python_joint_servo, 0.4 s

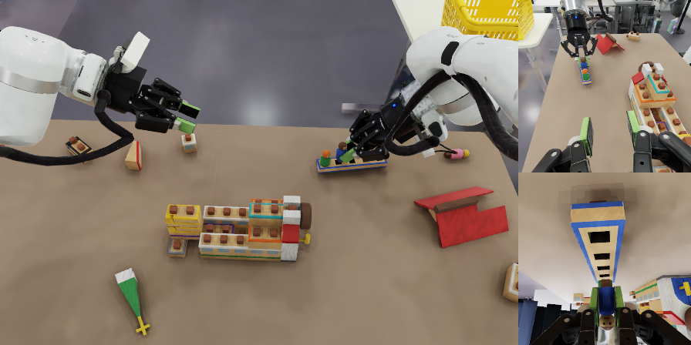R joints -3 34 8 -93 45 114 62, 650 -198 61, -12 70 -71, -99 -16 1, 22. L joints 1 19 -7 -105 -69 105 114, 603 127 196, -7 -91 -40, -99 1 16, 44. Camera 12 -32 778, 62 3 -78, 4 -100 0
right.servo_j([-0.056, 0.597, 0.147, -1.620, 0.788, 1.993, 1.088])
right.gripper.move(0.022)
left.servo_j([0.022, 0.339, -0.125, -1.826, -1.201, 1.834, 1.982])
left.gripper.move(0.044)

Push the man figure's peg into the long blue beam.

right.servo_j([-0.081, 0.621, 0.159, -1.608, 0.838, 1.964, 1.055])
right.gripper.move(0.001)
